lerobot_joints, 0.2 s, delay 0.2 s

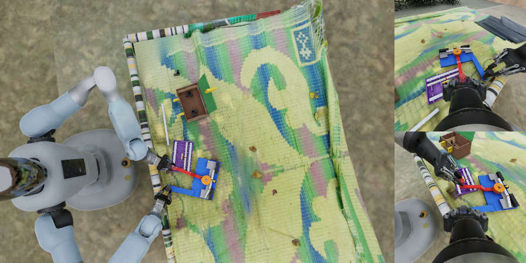R joints 72 29 -128 114 80 -23 -14, 429 -210 69, 25 40 -88, 83 -55 -2, 27. L joints -31 -64 78 -107 -116 20 -42, 490 -110 81, 45 -45 -77, -67 -74 3, 24. Camera 634 -57 1429, 2 9 -100, 97 -22 0
{"right_j1.pos": 71.6, "right_j2.pos": 29.5, "right_j3.pos": -128.1, "right_j4.pos": 113.7, "right_j5.pos": 79.9, "right_j6.pos": -22.5, "right_j7.pos": -13.8, "right_grip.pos": 26, "left_j1.pos": -31.1, "left_j2.pos": -63.9, "left_j3.pos": 78.4, "left_j4.pos": -107.2, "left_j5.pos": -116.1, "left_j6.pos": 20.1, "left_j7.pos": -41.5, "left_grip.pos": 23}

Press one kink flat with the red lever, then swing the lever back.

{"right_j1.pos": 71.5, "right_j2.pos": 29.6, "right_j3.pos": -127.6, "right_j4.pos": 113.7, "right_j5.pos": 80.4, "right_j6.pos": -21.7, "right_j7.pos": -14.1, "right_grip.pos": 14, "left_j1.pos": -31.7, "left_j2.pos": -61.3, "left_j3.pos": 78.8, "left_j4.pos": -106.7, "left_j5.pos": -112.9, "left_j6.pos": 21.9, "left_j7.pos": -35.0, "left_grip.pos": 12}
